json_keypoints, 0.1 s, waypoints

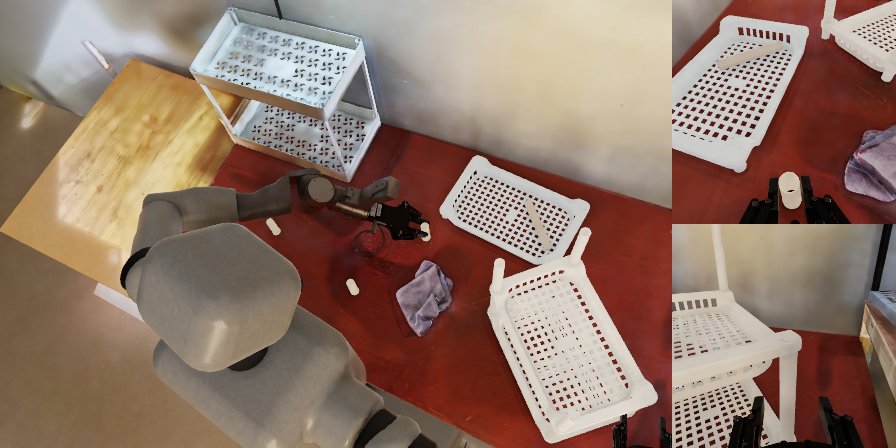R 282 -518 125, 91 40 -9, 41 -91 0, 51. L 439 23 43, 34 -80 -50, -92 -39 -1, 20. Camera 0 -347 1240, 25 41 -88, 57 -80 -20
{"right": {"points": [172.6, -566.9, 136.3, 267.3, -485.8, 125.3, 296.3, -551.1, 125.3]}, "left": {"points": [398.5, 118.0, 103.7, 420.7, 14.8, 43.3, 457.6, 30.2, 43.6]}}

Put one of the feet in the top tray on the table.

{"right": {"points": [172.9, -567.5, 135.7, 267.4, -485.9, 125.2, 296.7, -551.7, 125.2]}, "left": {"points": [398.8, 117.7, 103.9, 424.3, 15.5, 44.0, 454.7, 28.4, 44.1]}}
